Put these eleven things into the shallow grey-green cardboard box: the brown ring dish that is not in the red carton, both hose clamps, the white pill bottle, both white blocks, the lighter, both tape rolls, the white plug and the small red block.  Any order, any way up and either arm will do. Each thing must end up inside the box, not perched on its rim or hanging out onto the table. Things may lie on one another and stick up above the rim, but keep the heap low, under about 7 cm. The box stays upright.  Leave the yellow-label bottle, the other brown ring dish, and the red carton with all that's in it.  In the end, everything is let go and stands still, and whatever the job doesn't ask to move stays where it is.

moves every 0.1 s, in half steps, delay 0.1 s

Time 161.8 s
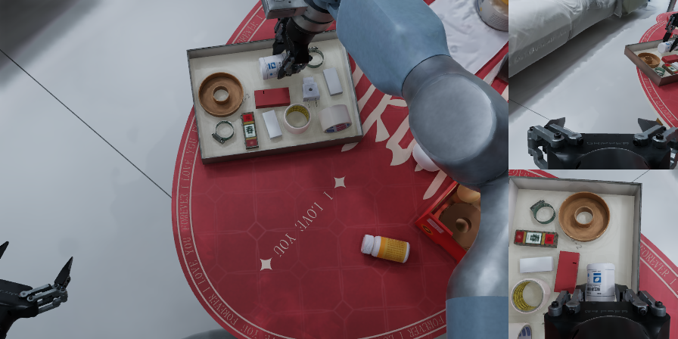C576 R509770367475597495478500597039e559658296 L418745282520560578597497477104e434706139

R500512502
R500512502
R498508500500498500514
R498504498500498500510
R498502498500498500508
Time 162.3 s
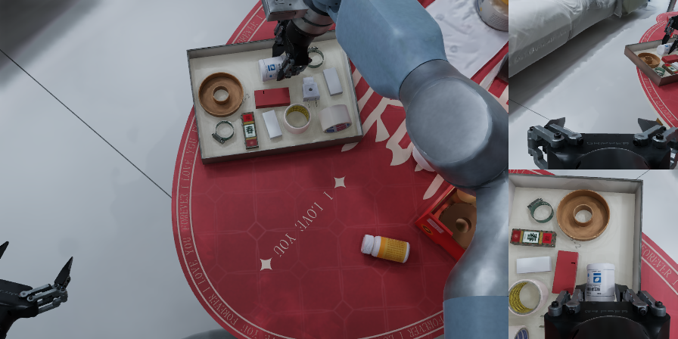C576 R509772367475597494478500597043e559660296 L418745282520560578597497477104e434706139

hold
hold
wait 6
R500474500
R500450500
R501434506
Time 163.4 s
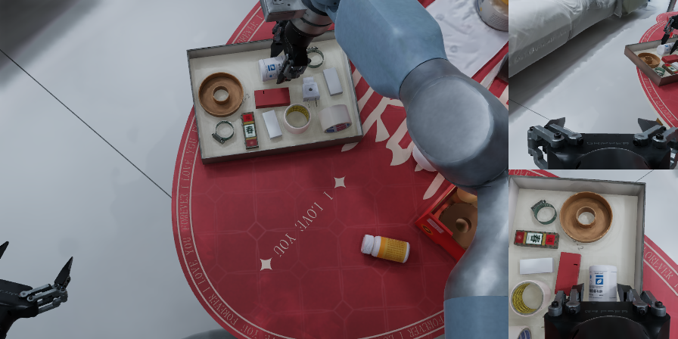C576 R508770366475597494477500597048e559659296 L418745282520560578597497477104e434706139

R498434502
R496436499500502502517
R496436499500500502517
R498436498500500500536e526472496
R497436497500500500528e525474494
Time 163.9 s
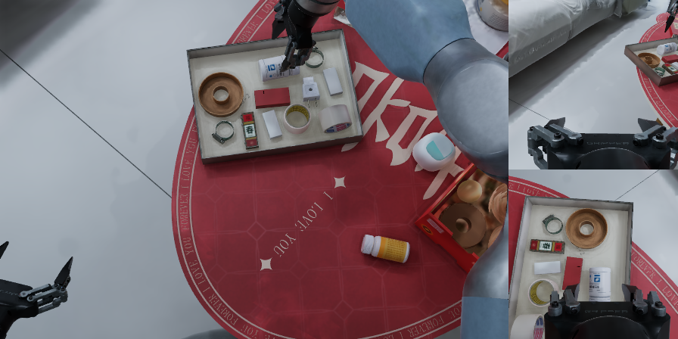C576 R509754366476597494477500597067e564647295 L418745282520560578597497477104e434706139

R492434492499500504531
R497436488500500502518
R498460484500500502510
R496482480
R498494480
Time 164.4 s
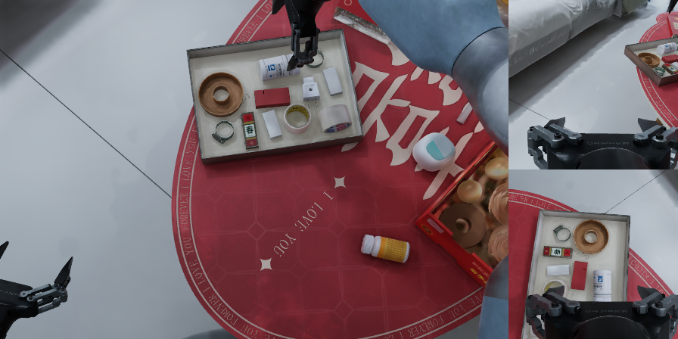C576 R509742364475597494477500597103e570640294 L418745282520560578597497477104e434706139

R497492486
R498492490
R497494488
R499494488
R498492490
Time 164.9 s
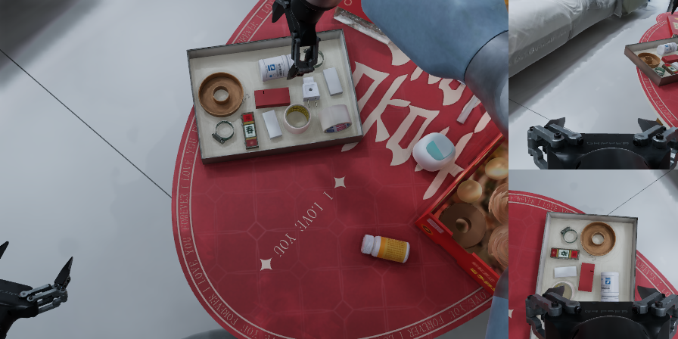C576 R509741360475597494477500597103e573638293 L418745282520560578597497477104e434706139

R497494495e514506497
R498496498e510508500
R498498498
hold
hold
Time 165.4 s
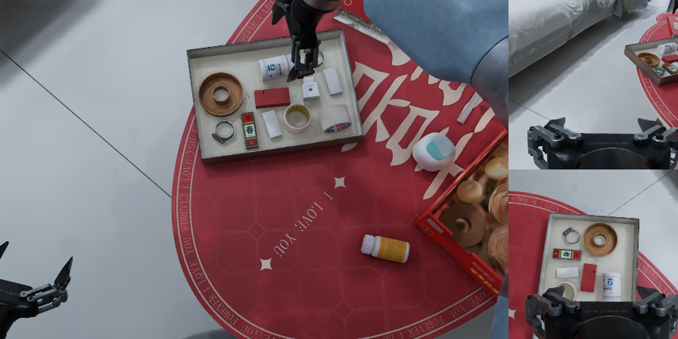C576 R509740359475597494477500597103e575638293 L418745282520560578597497477104e434706139

hold
hold
hold
hold
hold
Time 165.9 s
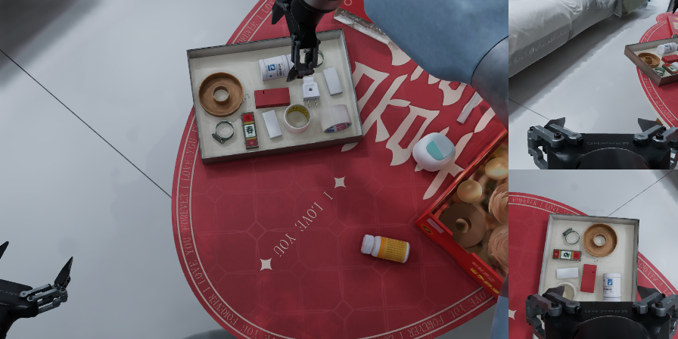C576 R509740359474596494477500597103e575638293 L418745282520560578597497477104e434706139

hold
hold
hold
hold
hold
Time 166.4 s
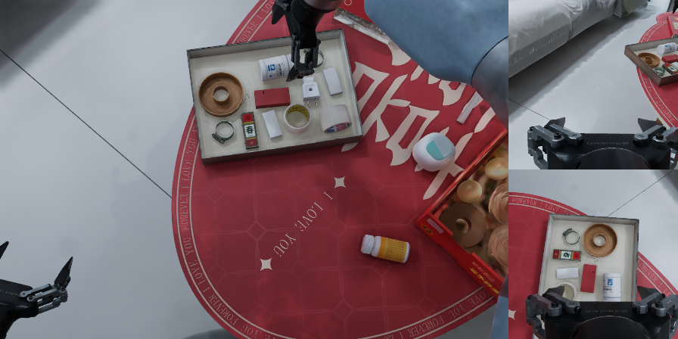C576 R509740359474596494477500597103e575638293 L418745282520560578597497477104e434706139

done
